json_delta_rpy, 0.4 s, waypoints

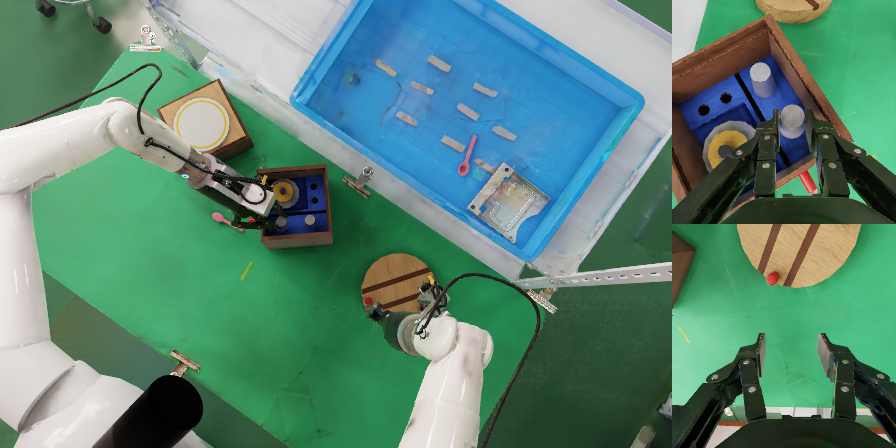R 394 -205 188, -5 21 -98, -17 -97 -19, 49. L 443 98 149, 12 -60 -79, -98 -20 0, 24. Camera 329 -141 1539, 13 10 -99, 60 -80 0

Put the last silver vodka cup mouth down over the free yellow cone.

{"right": {"position": {"x": -0.2, "y": -0.9, "z": -0.2}, "rotation": {"roll": 0.0, "pitch": 0.1, "yaw": -0.1}, "grip": 0.54}, "left": {"position": {"x": 0.4, "y": 2.4, "z": -3.9}, "rotation": {"roll": -2.4, "pitch": -2.6, "yaw": -0.5}, "grip": 0.12}}
